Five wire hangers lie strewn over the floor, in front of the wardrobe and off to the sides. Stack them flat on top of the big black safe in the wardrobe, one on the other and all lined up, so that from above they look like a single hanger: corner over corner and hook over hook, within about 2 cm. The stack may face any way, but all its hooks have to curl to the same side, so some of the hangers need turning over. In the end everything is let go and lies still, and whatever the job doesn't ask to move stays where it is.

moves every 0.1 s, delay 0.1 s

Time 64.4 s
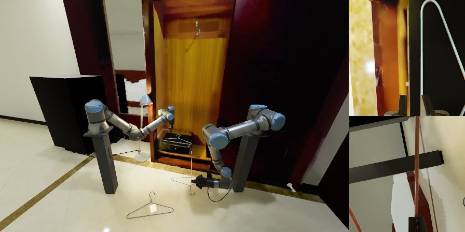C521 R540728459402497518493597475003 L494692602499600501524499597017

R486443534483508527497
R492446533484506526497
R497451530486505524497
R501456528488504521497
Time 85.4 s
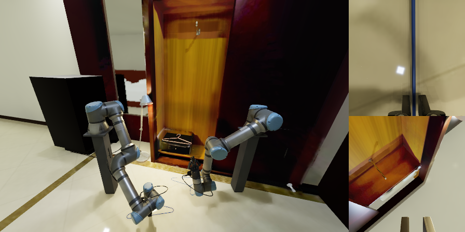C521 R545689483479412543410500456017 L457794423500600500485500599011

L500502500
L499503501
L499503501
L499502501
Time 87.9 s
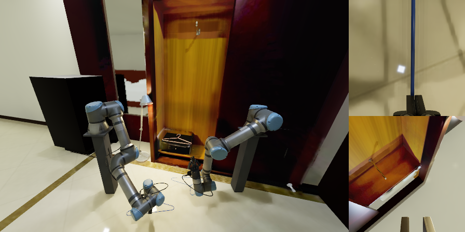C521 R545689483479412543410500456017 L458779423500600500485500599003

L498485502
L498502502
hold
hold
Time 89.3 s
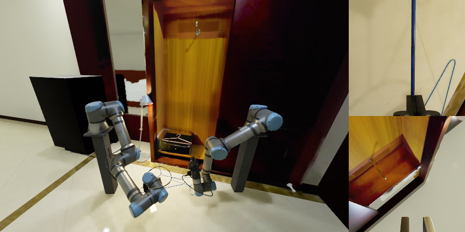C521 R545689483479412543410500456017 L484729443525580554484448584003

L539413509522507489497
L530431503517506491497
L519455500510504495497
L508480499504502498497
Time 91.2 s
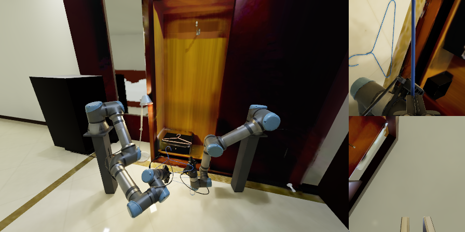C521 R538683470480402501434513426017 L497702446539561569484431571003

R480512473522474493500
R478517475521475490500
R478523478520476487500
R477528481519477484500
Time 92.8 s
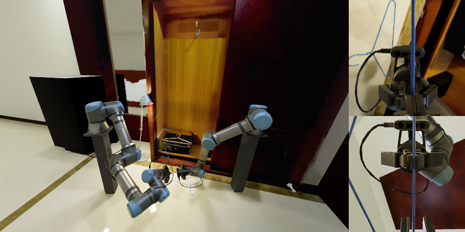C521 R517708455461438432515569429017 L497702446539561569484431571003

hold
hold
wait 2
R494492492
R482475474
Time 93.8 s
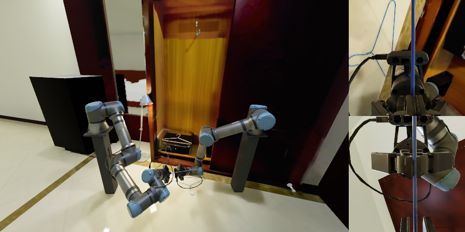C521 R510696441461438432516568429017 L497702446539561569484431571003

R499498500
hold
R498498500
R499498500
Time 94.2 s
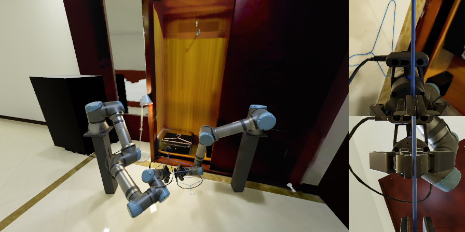C521 R510695441461438432516568429017 L497702446539561569484431571003

hold
hold
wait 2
R500500500501500500483
R500500500501500500483
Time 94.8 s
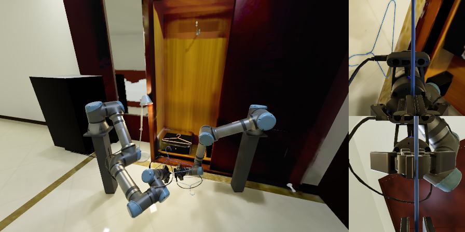C521 R510695441461438432516569429016 L497702446539561569484431571003

R500500500500500500483
hold
hold
hold
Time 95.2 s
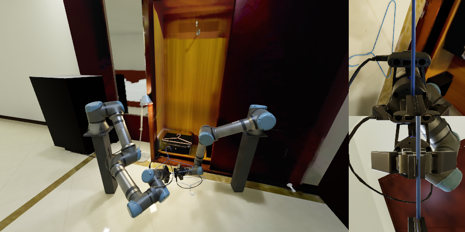C521 R510695441461438432516569429004 L497702445539561569484431571003

hold
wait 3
L500499500500500499515
L500499500500500499515
L500499500500500499514
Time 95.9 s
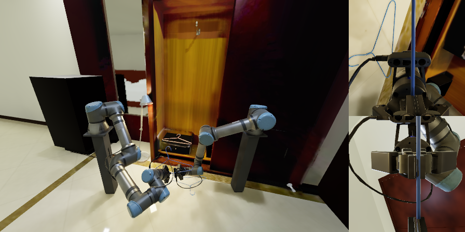C521 R510695441461438432516569429004 L497701445539561569483431571015

L499501500
hold
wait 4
L494491489
L482470465
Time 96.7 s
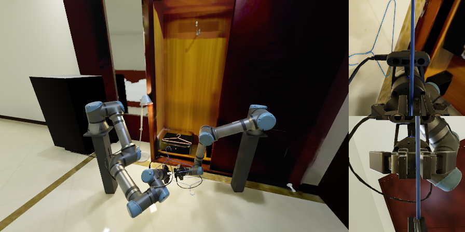C521 R510695441461438432516569429004 L496701445539561569483431571017

L469451444
L471452448
L484473473
L496492492
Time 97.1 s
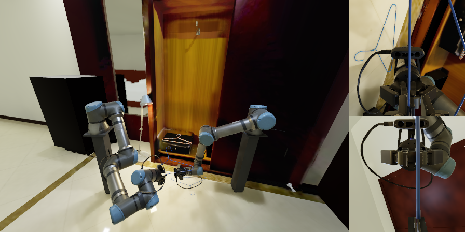C521 R510695441461438432516569429004 L487686429539561569483431570017

hold
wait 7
R496499501501499499496
R485497504503497495496
R469492510506494489496
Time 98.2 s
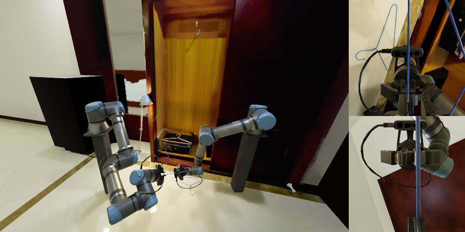C521 R509695441461440430518569430004 L487686428539561569483431571017

R454487518509491483496
R446483526511489477496
R443481535512489472496
R445479544512490467496
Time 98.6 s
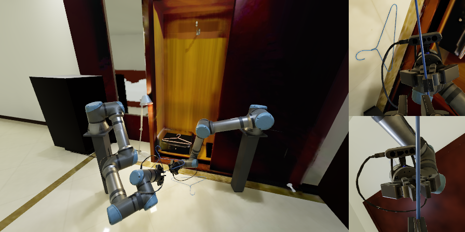C521 R491691449457461419546568443004 L487686428539561569483431571017

R452478551512492464496
R461477557511494462496
R472476561511496462496
R483476562509498464496
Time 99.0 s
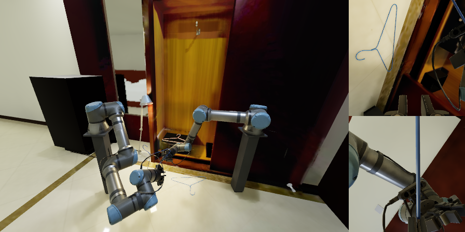C521 R476684469454495411578546457004 L487686428539561569483431571017

R493477558508500467496
R499480551507502472496
R503484540505502478496
R503489526503502487496
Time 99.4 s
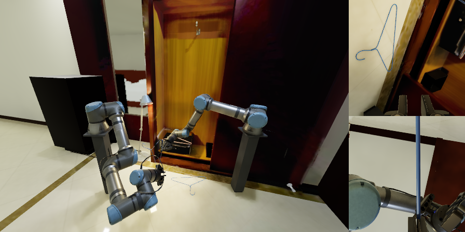C521 R475677488457521412590517460004 L487686428539561569483431571017

R501494512501501494496
R499497504
R499497501
R499497501
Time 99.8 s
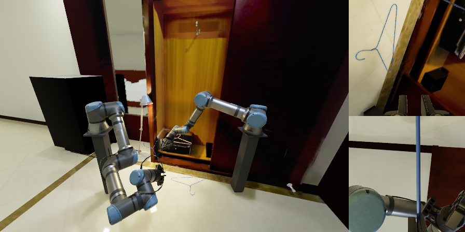C521 R476676490457524413590512459004 L487686428539561569483431571017

R499497501
R499497501
R499498501
hold
hold
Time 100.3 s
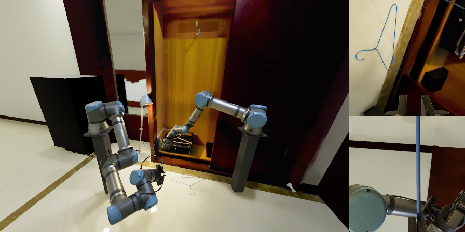C521 R475676490457524413590513459004 L487686428539561569483431571017

hold
R500500502
R500504505501500497496
R500508510503500492496
R501514515504501487496
R501517521506502484496
R502521527507503481496
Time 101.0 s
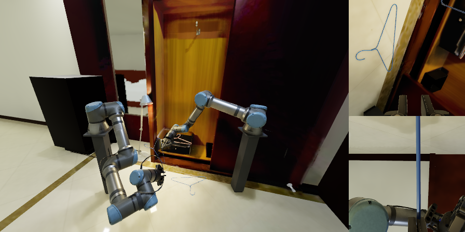C521 R476680495460533415591502458004 L487686428539561569483431571017

R503524534508505478496
R504525541509507475496
R504526548511510474496
R505525554512512473496
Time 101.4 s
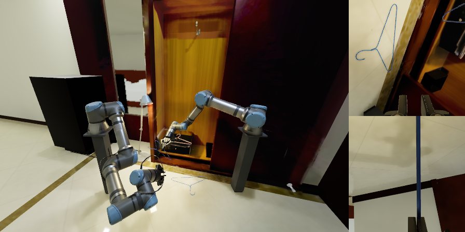C521 R477689509467554423585481450004 L487686428539561569483431571017

R507524561513515472496
R508521567514518472496
R510518572515520473496
R511514575516522474496
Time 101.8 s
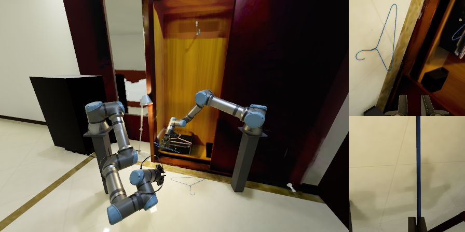C521 R480697533475577441562465429004 L487686428539561569483431571017

R513509578516524476496
R514505578516526478496
R515501578516527480496
R515497575517526482496
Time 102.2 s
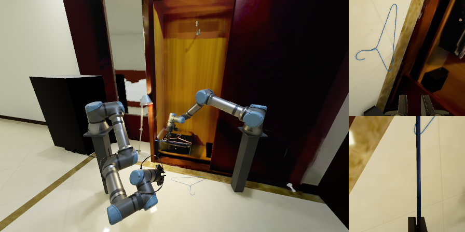C521 R485700562485592465525469408004 L487686428539561569483431571017

R517493571516525485496
R517490565515524488496
R515489559514522490496
R513488550512519492496
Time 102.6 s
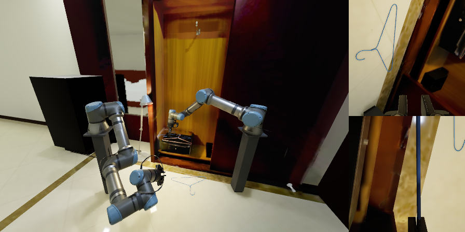C521 R491697586494599487491487401004 L487686428539561569483431571017

R511489541510515494496
R510492529507512496496
R505494518505507498496
R502497508502503499496
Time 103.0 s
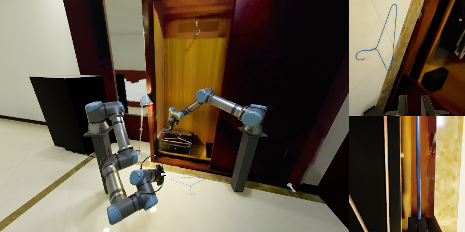C521 R494694598499600498475498403004 L487686428539561569483431571017

R500499503
hold
hold
hold
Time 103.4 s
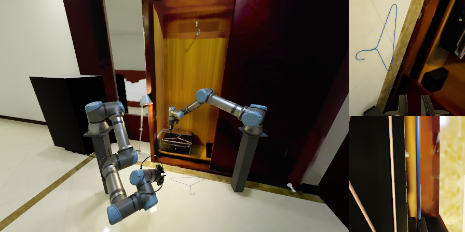C521 R494694599499600498475498403004 L487686428539561569483431571017

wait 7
R500509503
R499533512
R501562521
R504580525500499501496
R508578521
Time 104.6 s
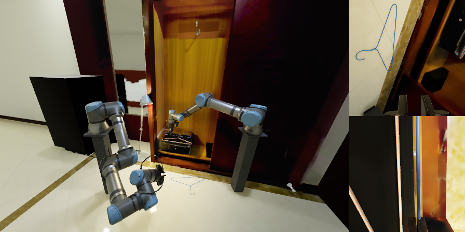C521 R495712605499600499475498403004 L487686428539561569483431571017

R507556513
R504527505
R502507500
hold
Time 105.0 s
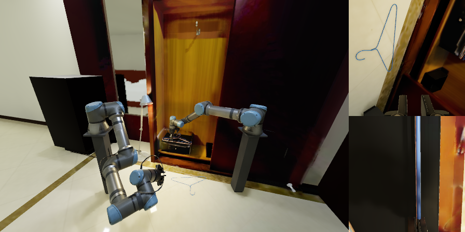C521 R497726608499600498475498403004 L487686428539561569483431571017

hold
R499498501
R499498501
R499498500
R499498500
R499498500
hold
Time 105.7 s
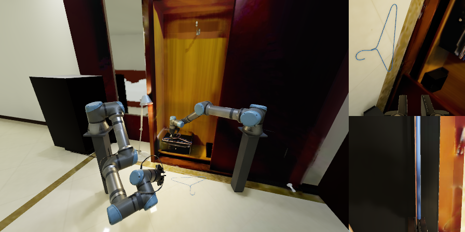C521 R497726608499600498475498403004 L487686428539561569483431571017

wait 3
R500500500499500500514
R500500500499500500514
R500500500499500500514
hold
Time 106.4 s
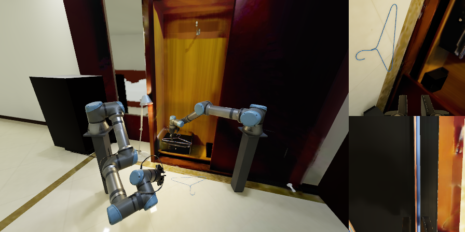C521 R496725608498600498475497403017 L487686428539561569483431571017

R501494500
R501487500
R500464498
R498447497
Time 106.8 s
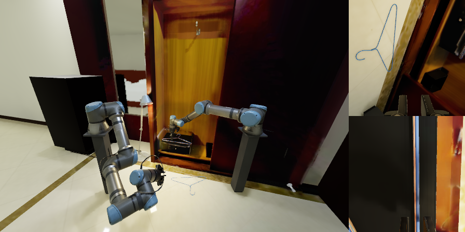C521 R497721608499600497475497403017 L487686428539561569483431571017

R497435493
R495436489
R495437483
R493438481
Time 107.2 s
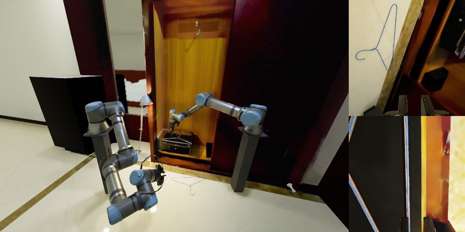C521 R496698604499600497475497403017 L487686428539561569483431571017

R495460487
R497483494
hold
hold
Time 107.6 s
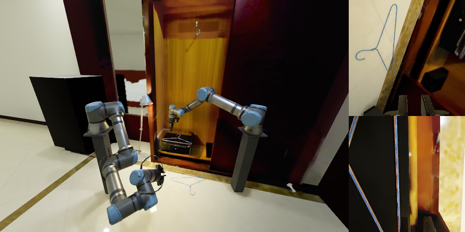C521 R495689601499600498475497403017 L487686428539561569483431571017

hold
R501506496
R503524486500498500500
R506549471501496500500
R512574454501494499500
R520589441501493499500
R530600429500492499500
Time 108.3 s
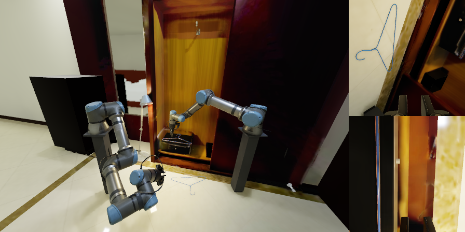C521 R498711587499600499481499402017 L487686428539561569483431571017

R540604419500491500500
R551602413500491499500
R559594411500491499500
R565584412501491499500
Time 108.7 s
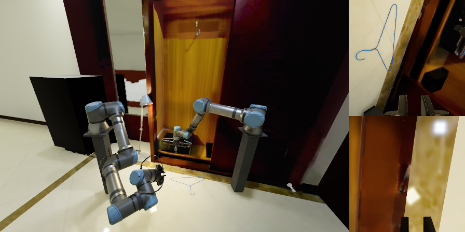C521 R515748556500600499492499400017 L487686428539561569483431571017

R568572417501491500500
R566558426501492500500
R559543440500493499500
R547530454500495499500
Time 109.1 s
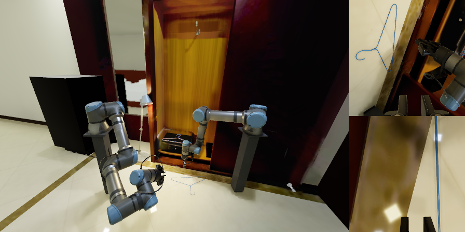C521 R539770529500600500503500400017 L487686428539561569483431571017

R530518472500497500500
R513508487
R503502497
hold
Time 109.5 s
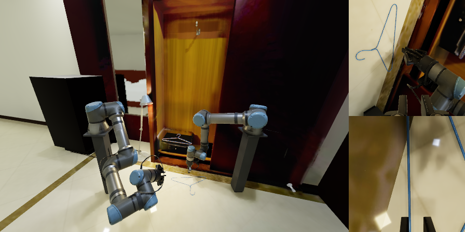C521 R546775522500600500505500400017 L487686428539561569483431571017

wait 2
R500513501
R501538504
R503561507
R505556506500499499500
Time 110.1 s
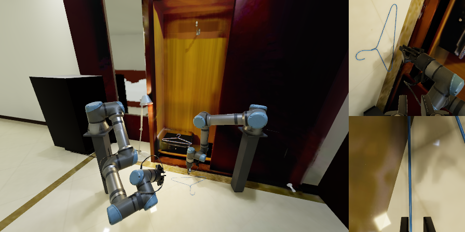C521 R546786523500600500506500400017 L487686428539561569483431571017

R504530502
R502508500
hold
hold
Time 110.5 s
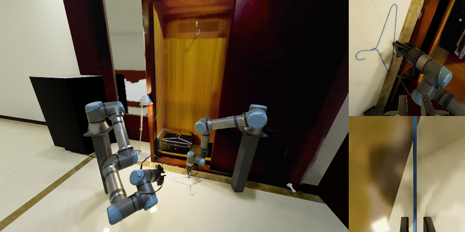C521 R547793524501600500506500400017 L487686428539561569483431571017

hold
R500501501500500501493
R500502501500500501493
R500503500500500500493
R500503500
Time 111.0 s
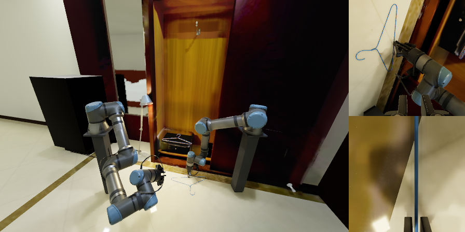C521 R547794524500600500506500400010 L487686428539561569483431571017

R501503499
R501503499
R501503499
R500502500
